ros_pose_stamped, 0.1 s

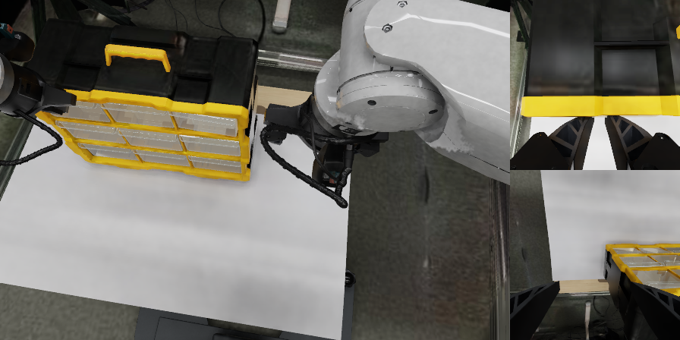R 379 -68 361, 17 14 -98, -7 99 13, 79. L 409 350 287, 35 1 -94, 4 -100 0, 22. Camera 125 -34 844, 37 6 -93, 17 -99 0
right_pose: {position: {x: 0.3791, y: -0.0684, z: 0.3607}, orientation: {x: -0.029, y: 0.993, z: 0.070, w: 0.086}}
right_gripper: {position: 0.0789}
left_pose: {position: {x: 0.4088, y: 0.3496, z: 0.2872}, orientation: {x: -0.984, y: -0.018, z: -0.176, w: 0.002}}
left_gripper: {position: 0.0220}

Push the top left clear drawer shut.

right_pose: {position: {x: 0.3792, y: -0.0685, z: 0.3607}, orientation: {x: -0.029, y: 0.993, z: 0.070, w: 0.085}}
right_gripper: {position: 0.0799}
left_pose: {position: {x: 0.4135, y: 0.3498, z: 0.2864}, orientation: {x: -0.984, y: -0.019, z: -0.176, w: 0.001}}
left_gripper: {position: 0.0242}
